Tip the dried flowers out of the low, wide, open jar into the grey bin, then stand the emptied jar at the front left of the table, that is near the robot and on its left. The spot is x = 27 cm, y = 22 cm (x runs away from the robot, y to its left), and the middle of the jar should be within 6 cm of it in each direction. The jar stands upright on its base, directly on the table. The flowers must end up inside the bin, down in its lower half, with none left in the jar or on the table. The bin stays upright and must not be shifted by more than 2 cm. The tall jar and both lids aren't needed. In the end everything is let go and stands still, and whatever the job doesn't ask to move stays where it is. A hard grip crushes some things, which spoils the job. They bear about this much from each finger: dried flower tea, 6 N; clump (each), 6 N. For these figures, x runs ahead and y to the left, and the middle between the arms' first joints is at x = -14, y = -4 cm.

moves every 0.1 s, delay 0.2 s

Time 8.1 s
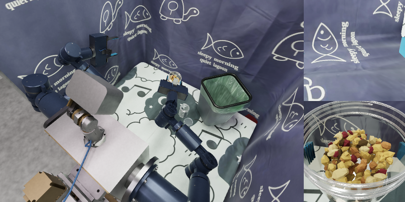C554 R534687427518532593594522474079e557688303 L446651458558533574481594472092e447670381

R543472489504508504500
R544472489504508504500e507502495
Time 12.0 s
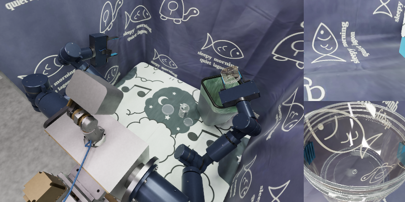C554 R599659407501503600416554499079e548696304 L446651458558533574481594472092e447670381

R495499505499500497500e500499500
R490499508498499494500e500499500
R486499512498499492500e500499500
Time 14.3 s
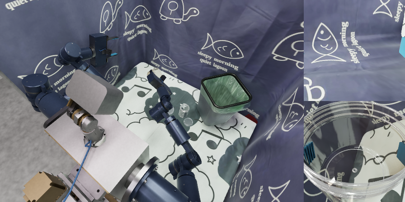C554 R496700441481532593574567492079e539689307 L446651458558534574481594472092e447670381

R460548486502485476500e490501500
R464546485501486478500e490500500
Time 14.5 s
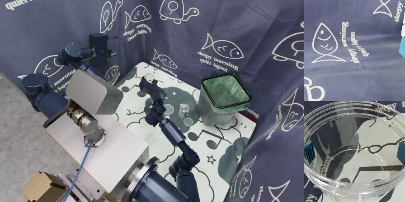C554 R486710439477535591587550502079e537689307 L446651458558534574481594472092e447670381

R469544484501487480500e490500500
R473540484502487482500e492501500
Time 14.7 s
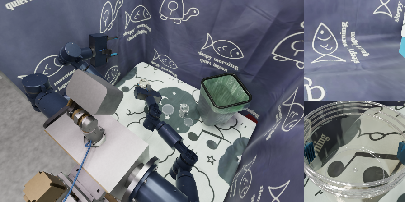C554 R478721436474539589593534513079e535690307 L446651458558534574481594472092e447670381

R479536485502488483500e493501500
R483532485501490485500e493501499
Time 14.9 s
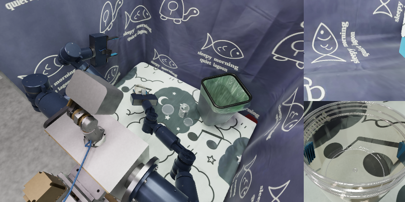C554 R473727433471541587595524520079e533690307 L446651458558534574481594472092e447670381

R486527487501492488500e494501499
R490522490500493491500e495501500
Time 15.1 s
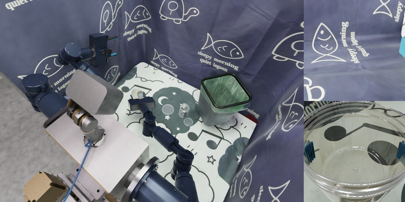C554 R468737429469544584595509530079e532690307 L446651458558534574481594472092e447670381

R493515492500495494500e497501499
R496508496500498497500e499501500
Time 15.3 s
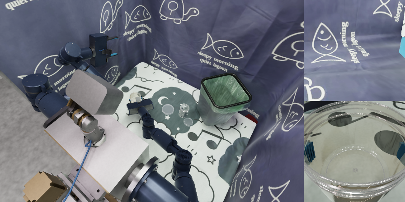C554 R466741427468546583594504534079e531690307 L446651458558534574481594472092e447670381

R499503499e499500500
hold
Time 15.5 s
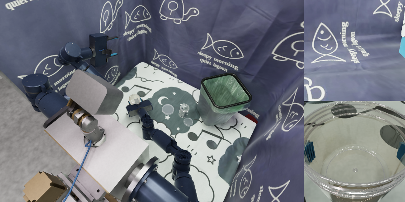C554 R465744426468547582593500537079e530690307 L446651458558534574481594472092e447670381

hold
hold
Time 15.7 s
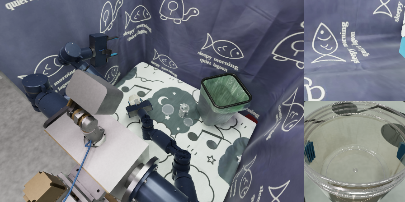C554 R465744426468547582593499537079e530690307 L446651458558534574481594472092e447670381

hold
R500501500
R500502500
R500503500
R500503500
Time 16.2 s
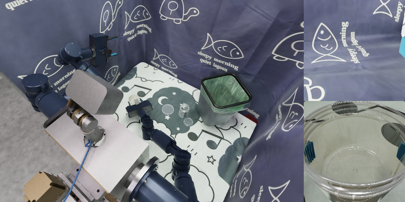C554 R465744426468548582593499537079e529690307 L446651458558534574481594472092e447670381

hold
R500501499
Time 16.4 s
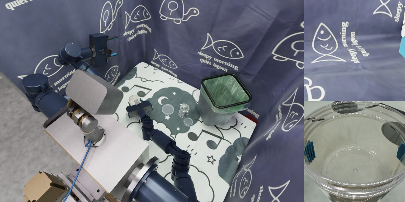C554 R465745426468548582593499537079e529691306 L446651458558534574481594472092e447670381

R500502500
R500503500
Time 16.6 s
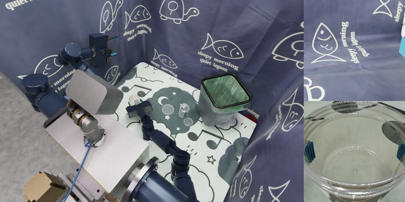C554 R465745426468547582593499537079e529691306 L446651458558534574481594472092e447670381

R500502500
R499502500
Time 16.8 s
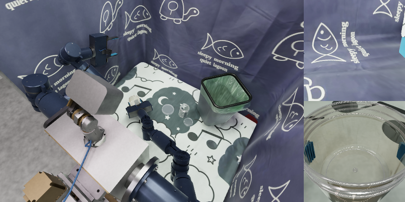C554 R465746426468548582593499537079e529691306 L446651458558534574481594472092e447670381

R500503500
R500503500
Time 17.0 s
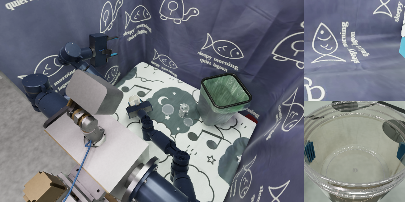C554 R465746426468547582593499537079e528691306 L446651458558534574481594472092e447670381

R500500500
R500500500
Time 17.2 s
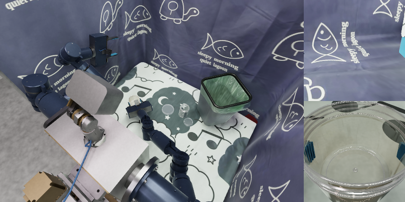C554 R465746426467547582593499537079e528692306 L446651458558534574481594472092e447670381

R501501500
R500501500
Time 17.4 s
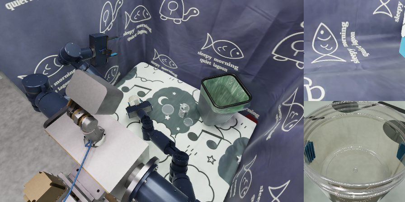C554 R464746426467547582593499537079e527692306 L446651458558534574481594472092e447670381

R501501500500500500514
R500500500500500500513
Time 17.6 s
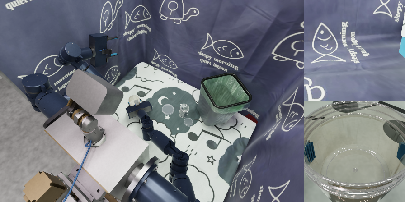C554 R464746426467547582593499537079e527692306 L446651458558534574481594472092e447670381

hold
hold
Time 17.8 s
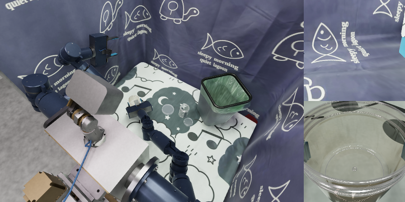C554 R465746426467547582593499537093e527692305 L446651458558534574481594472092e447670381

hold
hold
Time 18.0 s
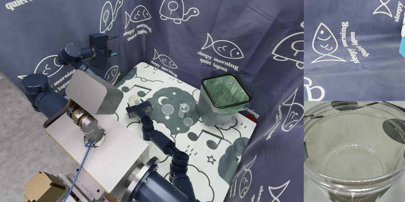C554 R465746426467547582593499537093e529692305 L446651458558534574481594472092e447670381

R503494493
R506488485
R513481478
R514475471
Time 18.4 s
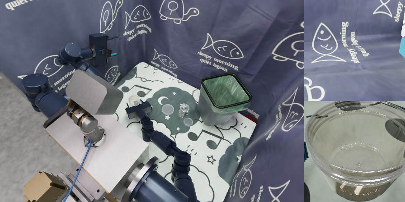C554 R465745423467547582593500538093e532692305 L446651458558534574481594472092e447670381

R517474469
R517474468
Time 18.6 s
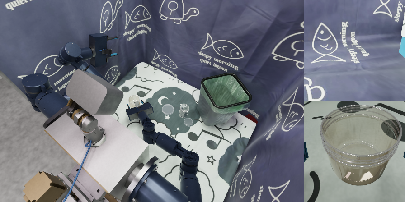C554 R468739416467547582593500538093e543691305 L446651458558534574481594472092e447670381

R514478473
R511483480
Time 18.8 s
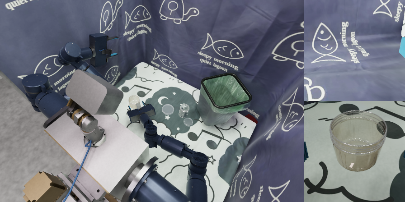C554 R471733408467547582593500538093e551690303 L446651458558534574481594472092e447670381

R505491489e508504493
R502498498e500506496
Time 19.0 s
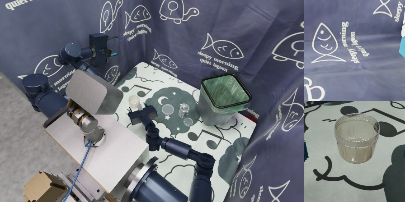C554 R473729404467547582593500538093e556690302 L446651458558534574481594472092e447670381

hold
hold
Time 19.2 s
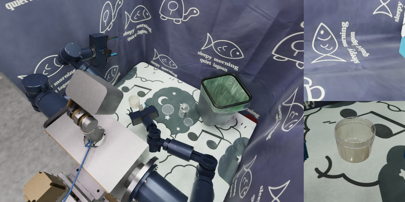C554 R473727403467547582593499538093e557690301 L446651458558534574481594472092e447670381

hold
hold
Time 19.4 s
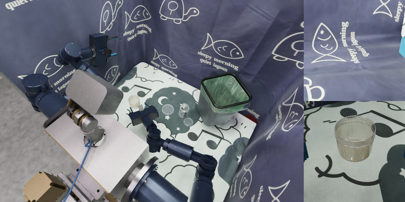C554 R473727403467547582593500537093e557691301 L446651458558534574481594472092e447670381

hold
hold
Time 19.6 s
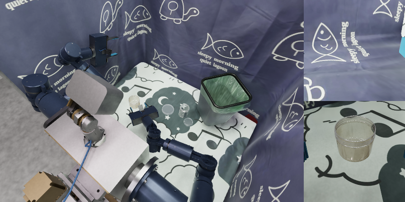C554 R473727403467547582593500537093e557691301 L446651458558534574481594472092e447670381

hold
hold
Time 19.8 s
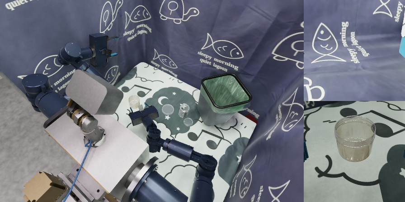C554 R473727403467547582593500537093e557691301 L446651458558534574481594472092e447670381

hold
hold
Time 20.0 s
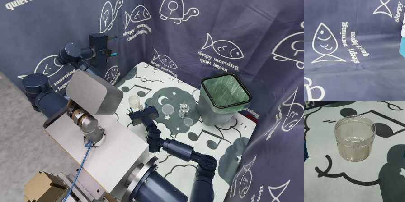C554 R473727403467547582593499537093e557691301 L446651458558534574481594472092e447670381

hold
hold
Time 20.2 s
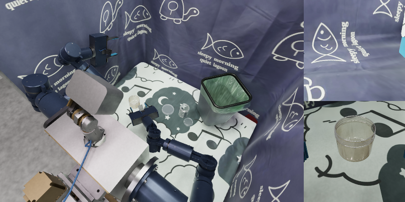C554 R473727403467547582593499537093e557691301 L446651458558534574481594472092e447670381

hold
hold
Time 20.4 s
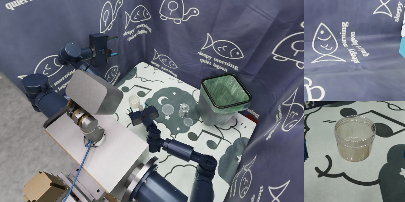C554 R473727403467547582593499537093e557691301 L446651458558534574481594472092e447670381

done
